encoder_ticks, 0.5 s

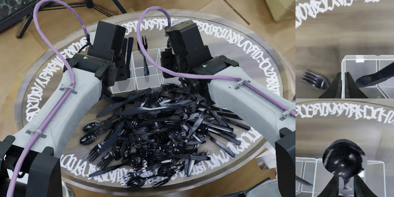R joints 17 95 56 -14 7 16, 406 -129 104, 62 6 -79, 0 -100 -7, 17. L joints -28 109 78 -33 -12 -23, 415 52 95, 47 -1 -88, -4 -100 -1, 2. Camera 68 12 805, 32 -7 -95, -21 -98 0
2241,3123,2689,1886,2129,2226,17,1730,3287,2932,1673,1912,1792,2

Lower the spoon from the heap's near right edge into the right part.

2241,3123,2688,1886,2127,2225,30,1732,3285,2932,1675,1916,1795,0
